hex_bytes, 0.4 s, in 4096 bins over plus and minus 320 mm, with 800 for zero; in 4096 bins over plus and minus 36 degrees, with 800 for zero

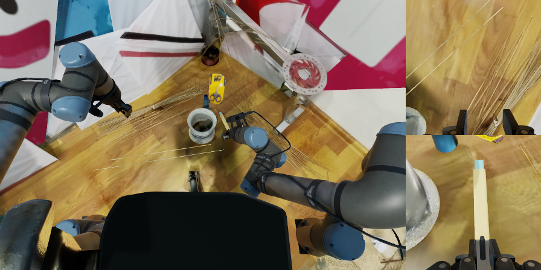R 137 946 400, -18 87 46, 93 0 37, 17. L -316 708 384, 0 100 0, -86 0 51, 42. Camera 986, 0 93 37, 100 0 0

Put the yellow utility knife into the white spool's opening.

8E07EF76B7F17EA9CEFED800800800800800800827
